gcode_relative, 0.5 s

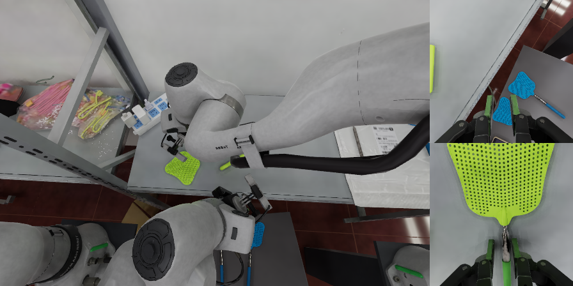R 351 162 15, 0 -2 -100, 49 87 -2, 27. L 139 21 73, 28 -40 -87, -81 -58 0, 27. Camera 66 71 654, 42 6 -91, 7 -100 -3

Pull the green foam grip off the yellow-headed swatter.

T1 G91 G1 X-0.1 Y-0.1 Z0.4 A0.0 B0.0 C0.0 S27.4
T2 G91 G1 X0.0 Y0.0 Z0.0 A0.0 B0.0 C0.0 S26.6
